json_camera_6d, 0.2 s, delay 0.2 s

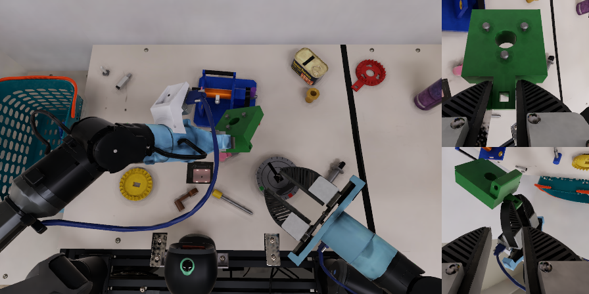R 101 64 453, -68 -55 48, -61 79 6, 31. L 2 -6 516, 62 -1 78, 78 -2 -62, 22. Camera 685, -1 -29 -96
{"right": {"position": [0.101, 0.064, 0.453], "rotation": [0.415, 0.255, 0.873, -0.608, 0.792, 0.057], "gripper": 0.031}, "left": {"position": [0.002, -0.006, 0.516], "rotation": [-0.024, -1.000, 0.002, 0.785, -0.020, -0.620], "gripper": 0.022}}

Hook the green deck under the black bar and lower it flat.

{"right": {"position": [0.105, 0.068, 0.445], "rotation": [0.594, -0.011, 0.804, -0.510, 0.768, 0.387], "gripper": 0.035}, "left": {"position": [-0.011, -0.058, 0.549], "rotation": [0.011, -0.987, -0.158, 0.947, 0.061, -0.315], "gripper": 0.000}}
